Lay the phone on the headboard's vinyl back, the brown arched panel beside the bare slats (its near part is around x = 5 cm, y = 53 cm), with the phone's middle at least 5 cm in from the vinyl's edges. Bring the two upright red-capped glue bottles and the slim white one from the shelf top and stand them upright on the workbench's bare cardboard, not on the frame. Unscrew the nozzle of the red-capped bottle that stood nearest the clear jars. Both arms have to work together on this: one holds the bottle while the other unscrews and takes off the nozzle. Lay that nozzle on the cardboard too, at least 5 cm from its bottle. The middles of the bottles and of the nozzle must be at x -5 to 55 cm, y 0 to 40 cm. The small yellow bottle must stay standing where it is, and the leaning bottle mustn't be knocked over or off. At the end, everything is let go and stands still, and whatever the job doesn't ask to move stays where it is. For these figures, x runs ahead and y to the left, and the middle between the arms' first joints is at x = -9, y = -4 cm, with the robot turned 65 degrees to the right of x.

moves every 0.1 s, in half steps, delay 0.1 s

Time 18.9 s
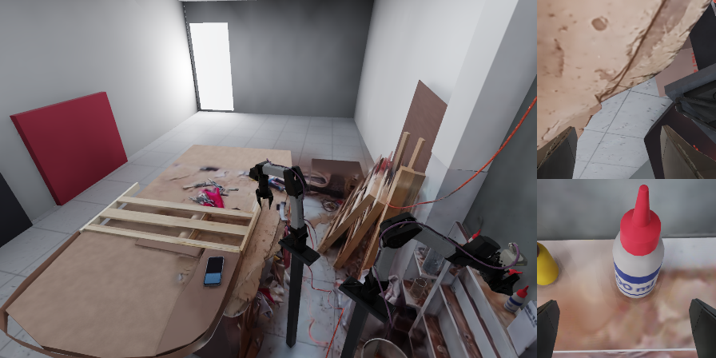C530 R732707405590536474473499404071 L497720544503600496599497514044

L495486507505500506500
L498494504
hold
hold
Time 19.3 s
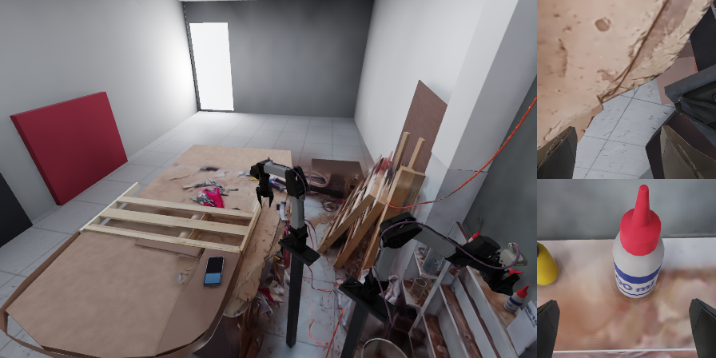C530 R732707405590536474473499404071 L497718545501600498599499514044

hold
R515522489
R529544479
R542562472
R548568476
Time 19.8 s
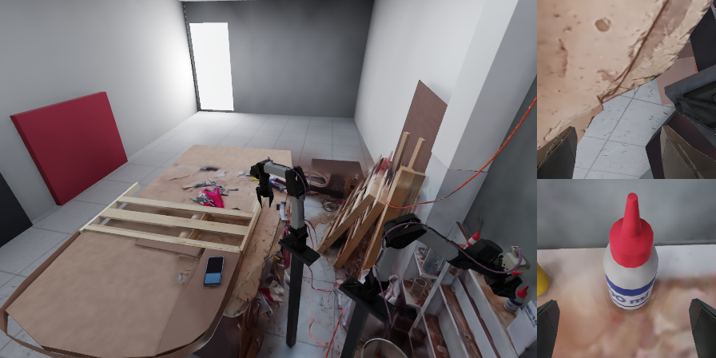C530 R736713401589536472470500405071 L497718545501600498599499514044

R549550485
R551528491497492497500
R550502495498492491500
R547492495498492491500
